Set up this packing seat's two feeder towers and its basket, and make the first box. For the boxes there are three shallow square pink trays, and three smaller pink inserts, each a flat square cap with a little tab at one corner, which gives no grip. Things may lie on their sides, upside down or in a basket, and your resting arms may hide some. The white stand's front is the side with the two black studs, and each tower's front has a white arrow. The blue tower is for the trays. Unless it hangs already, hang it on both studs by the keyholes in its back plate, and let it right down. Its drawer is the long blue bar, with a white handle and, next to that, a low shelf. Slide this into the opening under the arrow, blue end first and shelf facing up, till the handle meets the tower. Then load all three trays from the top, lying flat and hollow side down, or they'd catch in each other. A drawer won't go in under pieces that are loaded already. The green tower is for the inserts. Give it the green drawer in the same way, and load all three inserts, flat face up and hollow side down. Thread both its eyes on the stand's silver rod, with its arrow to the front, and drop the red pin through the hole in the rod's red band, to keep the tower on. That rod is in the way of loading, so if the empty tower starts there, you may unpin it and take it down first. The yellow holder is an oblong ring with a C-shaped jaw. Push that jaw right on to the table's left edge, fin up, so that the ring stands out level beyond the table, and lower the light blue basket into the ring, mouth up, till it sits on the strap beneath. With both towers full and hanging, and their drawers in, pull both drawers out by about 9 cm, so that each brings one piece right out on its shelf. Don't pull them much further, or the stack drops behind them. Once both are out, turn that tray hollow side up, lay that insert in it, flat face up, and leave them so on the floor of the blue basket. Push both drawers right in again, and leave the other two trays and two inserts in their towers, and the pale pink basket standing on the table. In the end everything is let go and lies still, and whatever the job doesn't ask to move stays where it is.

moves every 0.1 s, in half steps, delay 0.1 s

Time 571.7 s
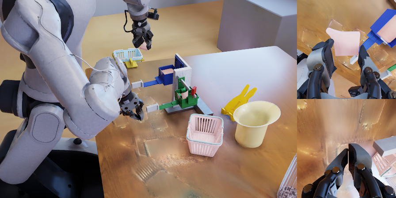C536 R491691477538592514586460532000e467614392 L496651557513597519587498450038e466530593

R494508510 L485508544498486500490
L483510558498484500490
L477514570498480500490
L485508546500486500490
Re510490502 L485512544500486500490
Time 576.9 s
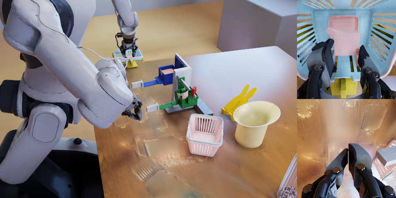C536 R491692479537592513586460533000e475609396 L473713639498598518596497527038e449574622

L498528500
L498522502
L498520502498500500490
L500516502
L500512502
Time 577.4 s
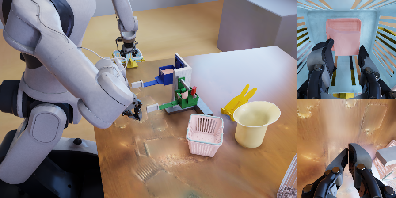C536 R491692479537592513586460533000e475609396 L472717640498599516596497527038e452579620

L500512500
L500514500
L500516500
L500510500
hold
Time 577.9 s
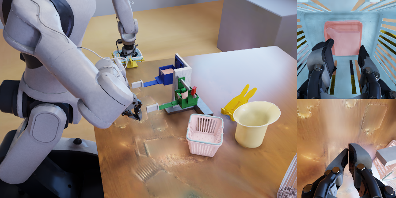C536 R491692479537592513586460533000e475609396 L472720639498599516596497527038e454581619

hold
hold
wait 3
L502500500500500500514
L500500500500500500511
L500500500500500500508
